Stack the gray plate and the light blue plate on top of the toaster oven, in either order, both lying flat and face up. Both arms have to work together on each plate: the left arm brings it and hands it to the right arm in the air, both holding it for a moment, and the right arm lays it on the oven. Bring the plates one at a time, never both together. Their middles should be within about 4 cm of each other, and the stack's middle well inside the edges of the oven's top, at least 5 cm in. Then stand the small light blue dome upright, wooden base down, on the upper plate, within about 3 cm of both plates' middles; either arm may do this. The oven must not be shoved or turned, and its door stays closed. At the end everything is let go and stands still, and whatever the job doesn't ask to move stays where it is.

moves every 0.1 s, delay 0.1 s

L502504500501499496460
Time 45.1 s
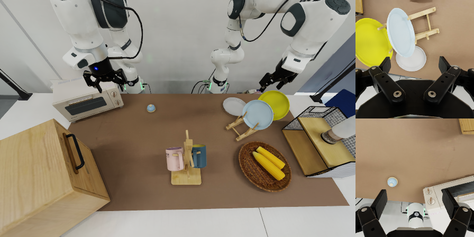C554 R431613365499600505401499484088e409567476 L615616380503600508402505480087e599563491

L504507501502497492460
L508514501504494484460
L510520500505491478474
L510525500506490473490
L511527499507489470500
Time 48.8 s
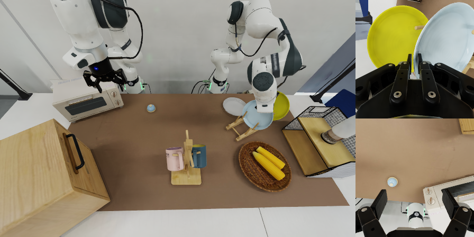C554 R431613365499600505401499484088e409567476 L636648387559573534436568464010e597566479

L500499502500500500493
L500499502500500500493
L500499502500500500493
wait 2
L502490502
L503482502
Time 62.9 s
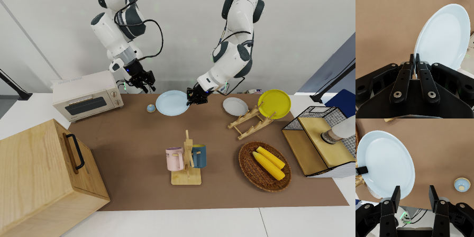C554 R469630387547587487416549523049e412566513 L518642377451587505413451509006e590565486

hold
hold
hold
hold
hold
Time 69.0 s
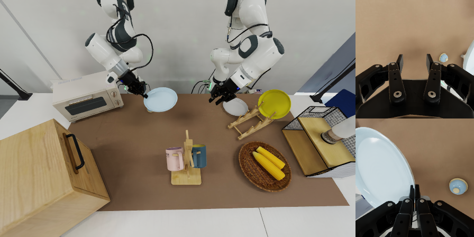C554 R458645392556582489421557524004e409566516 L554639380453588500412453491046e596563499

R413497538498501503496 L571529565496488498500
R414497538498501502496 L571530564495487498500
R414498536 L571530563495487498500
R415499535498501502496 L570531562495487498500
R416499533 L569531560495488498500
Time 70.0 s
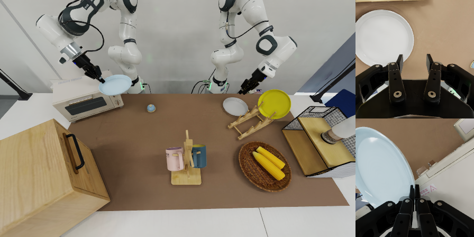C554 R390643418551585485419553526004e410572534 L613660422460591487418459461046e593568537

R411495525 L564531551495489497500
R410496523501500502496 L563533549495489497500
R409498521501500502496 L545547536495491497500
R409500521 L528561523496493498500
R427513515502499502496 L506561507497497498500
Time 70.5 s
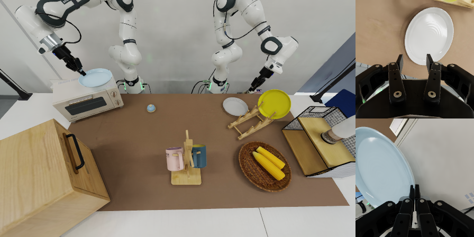C554 R358641431548586482418551527004e407570530 L638672441466591479425460448046e588571541

R445525508503498502496 L493556497
R467532500503498501496 L490537493
R481534495503498502496 L490521491
R486528493 L492509492496501501500
R490523493 L493504492496501501500
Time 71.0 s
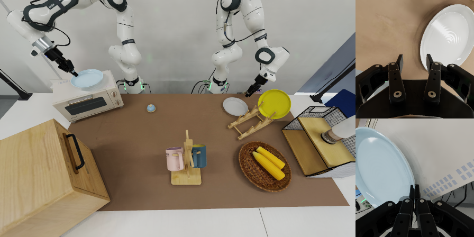C554 R343648435548586484418551528004e402567521 L639687443468593480425462446046e592568536

R492515494 L493502492495501501500
R493510495 L493502492495501501500
R493507495 L493502494496501500500
R492506495 L495502497
R493506495 L496501499
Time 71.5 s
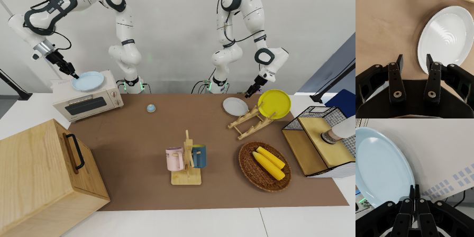C554 R343652435548586486418550528004e401567518 L638687441467592477425460447046e593568535

R493506495 L498500500
R494506496
R496504497 L499498500
R498503498 L499498500
R498502498
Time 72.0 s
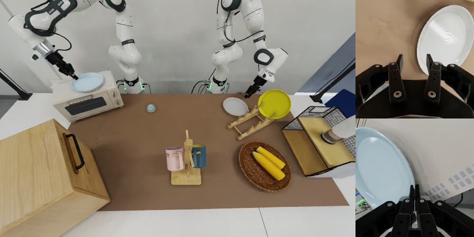C554 R341653434547587485417549527004e401566518 L638688441467592476424460448046e593568536

R498501498
R499501499
hold
hold
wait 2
R499501499499500500518 L497510498501499501482
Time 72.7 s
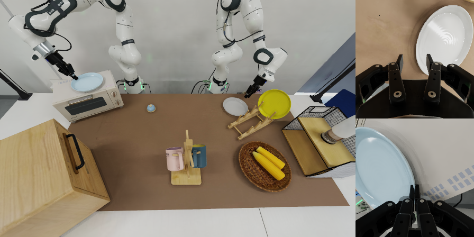C554 R341653434546587485417549527004e401566517 L637688441468591476424460449046e592568536

R500501499499500499518 L493520495501499501482
R500501499500500499518 L492524494501499500482
R503500500500500499507 L493526494
R500491501 L495523495501501500489
R496483502 L497520495501501500489
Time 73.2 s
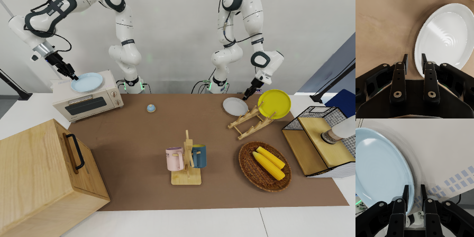C554 R340654434545588485417548527022e400566517 L635693439468591475425459447028e595567534

R495466503 L500515497501501500489
R495450504 L501510498
R499446504 L502506499
R502448504 L503504498
R505462503501501497500 L503503498
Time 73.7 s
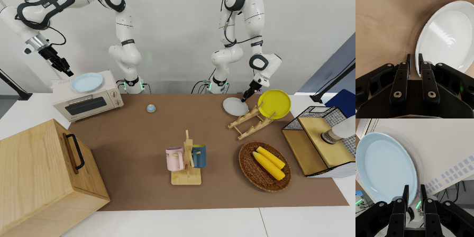C554 R337644434544588484416547525022e401566517 L633696439468591476426459447017e598566531

R507475503502502497500 L503503498
R509484503502502496500 L502503499
R510488503502502496500 L502502499
R509489503502502496500 L502501498
R509489503502502497500 L502499498
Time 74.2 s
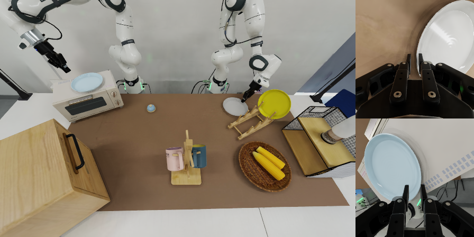C554 R336638434544588484416547525022e401566517 L634697439468591476425460448017e598565530

R507490502501502497500 L502499499
R505492501
R504495500
R502498500
hold
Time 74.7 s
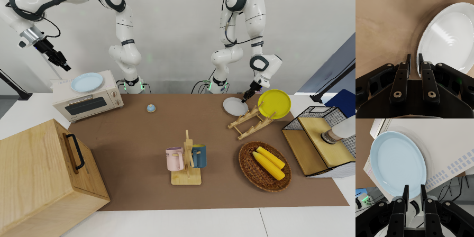C554 R338636435547587485417549528022e401566517 L634697438468592476425460448017e599565529

hold
hold
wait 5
R515499495 L499500500500500500483
R530496489 L499500500500500500483
R552493481500499501500 L499500500500500500483
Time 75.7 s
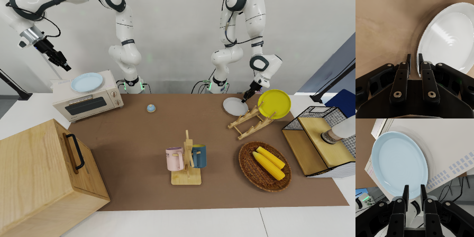C554 R340635434547587484418550528022e401567518 L634697438468592476425460448011e599565529

R568490476 L499500501500501500494
R580489472 L499500501500501500494
R585490470499500503500 L499500501500500500494
R587491470498500503500
R587492469498500503500
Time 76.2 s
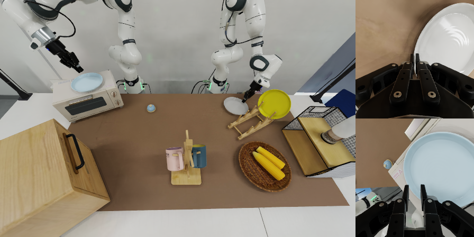C554 R367630424549586487418550526022e407569526 L634697438468592476425460448006e599565529

R587493469498501502500 L499492501
R585493468 L499485501
R584494468499501502500 L497466502
R583494467 L497451504
R583494466 L491436502501500499495e458523546
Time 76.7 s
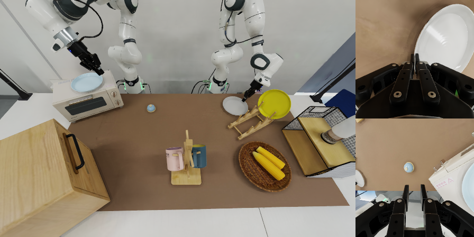C554 R402624412549586487417550524022e411572533 L633693438465591476425458449005e596567533

R583494464499501502500 L485428500501500498495e457528549
R582493463500500502500 L466434494501503498495
R582492461 L450443489501505497495
R582492458 L434455483501508498495
R583494455 L423462477501509499495
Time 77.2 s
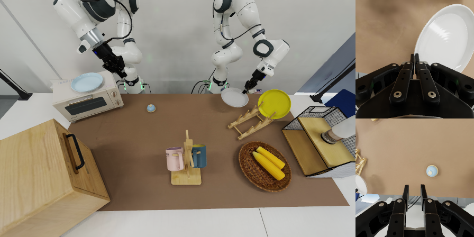C554 R437620402548587486416550523022e412571531 L622671436463590479421457455004e586574546

R579511455501499501528 L418466472501510500495
R575527455501499501528 L417468469501510501495
R558536462501499501528 L418471464501511501495
R543537468501499500515 L420473461502511502495
R523525477 L422477454502511501495
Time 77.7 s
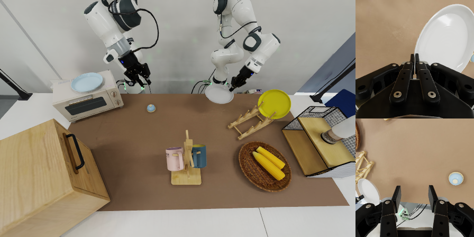C554 R465625392546588487415548523049e413567520 L591658426459590483415456471004e591576551

R511513483 L424481447503510501495
R504504487 L424484440503510501495
R502501489 L424486436503511501495
R502501490 L423488433503511501495
R501502491 L422488432503511502495
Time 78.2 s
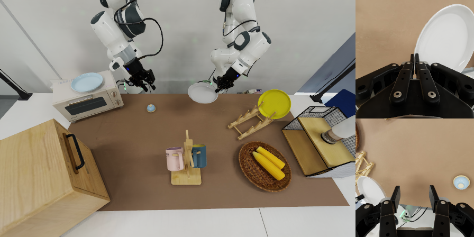C554 R469629389547587488416549523050e414566515 L562650411455589491412454487004e596568535

R501503492 L420488431503510502495
R501503494 L419488431502510502495
R500502496 L420488432502510502495
R499501497 L421488434502510502495
L435491443502508502495
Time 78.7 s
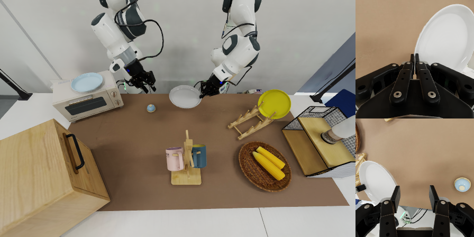C554 R470630387547587487416549523050e414566513 L535643392452588499412452503004e594562507

L449495453503506500495
L470499467503503499495
L484500478503500498495
L493500487502499498495
L497500492502498498495
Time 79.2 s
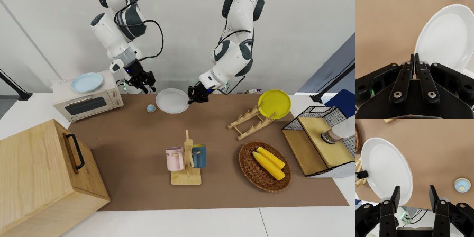C554 R470630386547587487416549523050e414566512 L520642379450586504414450510004e591564489

L498500494501498498495
L498501495501498497495
L498502496501498498495
L498502497
L499502497
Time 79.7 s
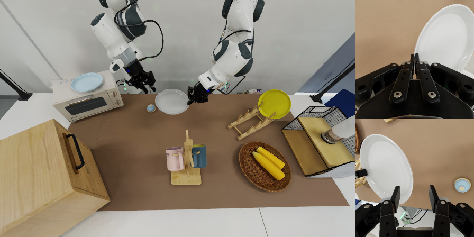C554 R470630386547587487416549523050e414566512 L519641378451587504413451509004e590564488

L500501498
hold
hold
hold
hold
R506511501501500501480
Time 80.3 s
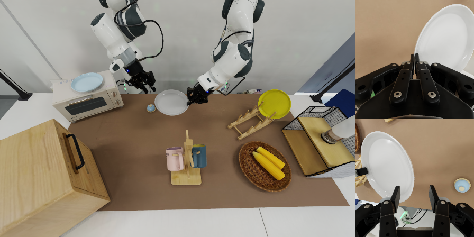C554 R470630386547587487416549523050e414566512 L519642377451587504413451508004e590565486

R513522500501500502480
R517529498501500503480
R518532495
R515528494501502502494
R511524493501502501494
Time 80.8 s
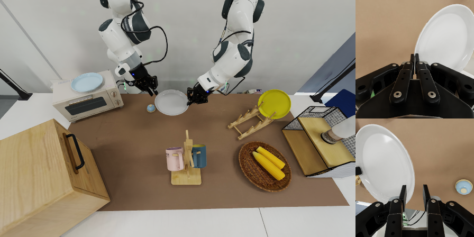C554 R474636387545588488414547521030e415566511 L519642377451587504413451508004e590565486

R507516494501503500494
R505510495
R504505496
R504504497
R504503497
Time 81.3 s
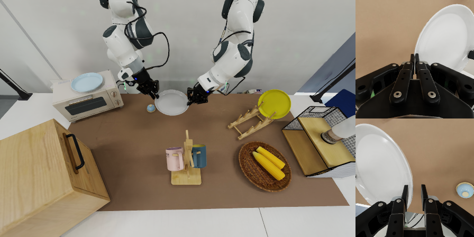C554 R475640386544589488414546521024e415565509 L519642377451587504413451508004e590565486

R504503498
R503503499
R502502500
hold
hold
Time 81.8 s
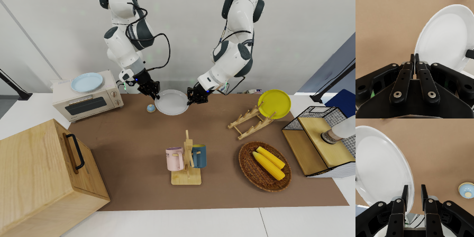C554 R477641385545589488415546523024e415565508 L519641377451587504413451508004e590565487

hold
hold
hold
R499499500500499500476
R499499500500499500476
R499499500500499500476
